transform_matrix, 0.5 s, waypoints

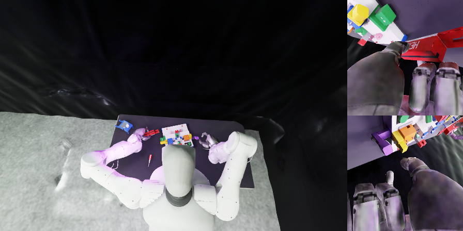R 461 -169 150, 37 60 -71, -86 51 -2, 26, tips -39 -78 198, -35 -109 197, -18 -75 99, 1 -78 91, 19 -87 80. L 486 257 100, 27 -42 -87, 85 53 1, 27, tips -43 79 196, -43 116 198, -17 75 101, 3 76 93, 21 82 84. Camera -86 36 1324, 53 2 -85, 8 -100 2
right matrix: -0.353 -0.858 0.374 0.461 -0.616 0.513 0.598 -0.169 -0.704 -0.019 -0.709 0.150; gripper: 0.026; thumb: -0.039 -0.078 0.198; index: -0.035 -0.109 0.197; middle: -0.018 -0.075 0.099; ring: 0.001 -0.078 0.091; little: 0.019 -0.087 0.080
left matrix: -0.453 0.850 0.269 0.486 0.738 0.526 -0.421 0.257 -0.500 0.007 -0.866 0.100; gripper: 0.027; thumb: -0.043 0.079 0.196; index: -0.043 0.116 0.198; middle: -0.017 0.075 0.101; ring: 0.003 0.076 0.093; little: 0.021 0.082 0.084

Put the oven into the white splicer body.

right matrix: -0.354 -0.858 0.374 0.461 -0.615 0.514 0.598 -0.169 -0.705 -0.019 -0.709 0.150; gripper: 0.027; index: -0.035 -0.108 0.196
left matrix: -0.346 0.916 0.201 0.593 0.794 0.401 -0.458 0.112 -0.500 0.001 -0.866 0.105; gripper: 0.020; thumb: -0.043 0.078 0.197
